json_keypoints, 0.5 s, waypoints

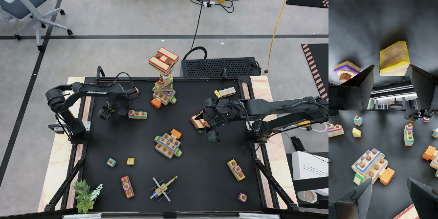R 2 -130 196, 1 76 -65, 100 -1 0, 46. L 174 324 31, 25 44 -86, -87 49 0, 45. Camera -295 17 1010, 41 0 -91, 0 -100 0
{"right": {"points": [0.9, -221.7, 273.9, -31.1, -130.0, 196.3, 34.4, -130.3, 196.5]}, "left": {"points": [144.7, 271.6, 134.8, 145.8, 340.0, 31.0, 202.4, 308.5, 31.1]}}

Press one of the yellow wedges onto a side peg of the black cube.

{"right": {"points": [1.0, -221.7, 274.1, -31.3, -130.0, 196.4, 34.6, -130.3, 196.6]}, "left": {"points": [144.2, 274.5, 124.7, 165.1, 332.2, 21.1, 182.5, 322.4, 21.0]}}
